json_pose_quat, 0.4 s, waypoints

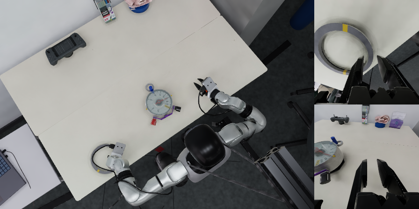R 281 -198 135, 89 18 -42, 20 -98 0, 21. L 185 335 33, 1 -2 -100, -76 -65 1, 30. Camera 76 163 1440, 17 -10 -98, -56 -83 -1
{"right": {"position": [0.281, -0.198, 0.135], "rotation": [0.055, -0.839, -0.082, -0.535], "gripper": 0.021}, "left": {"position": [0.185, 0.335, 0.033], "rotation": [0.006, 0.909, -0.417, 0.007], "gripper": 0.030}}

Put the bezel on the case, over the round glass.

{"right": {"position": [0.281, -0.197, 0.136], "rotation": [0.052, -0.840, -0.083, -0.534], "gripper": 0.020}, "left": {"position": [0.184, 0.336, 0.021], "rotation": [0.003, 0.907, -0.422, 0.003], "gripper": 0.003}}
